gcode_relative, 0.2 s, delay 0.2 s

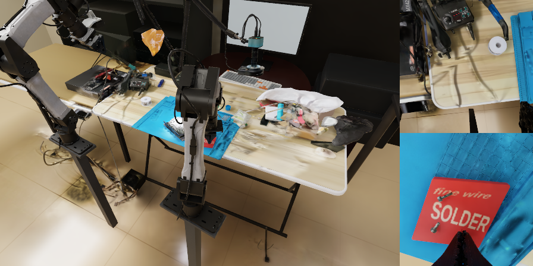R 298 -202 28, 1 1 -100, 55 -83 0, 3. L 276 349 317, 49 0 -87, -2 -100 -1, 94. Camera -328 -538 702, 64 39 -66, 52 -85 0

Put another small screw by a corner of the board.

T1 G91 G1 X-13.5 Y31.3 Z-2.1 A0.9 B-3.3 C8.0 S0.0
T2 G91 G1 X0.0 Y0.0 Z0.0 A0.0 B0.0 C0.0 S93.7
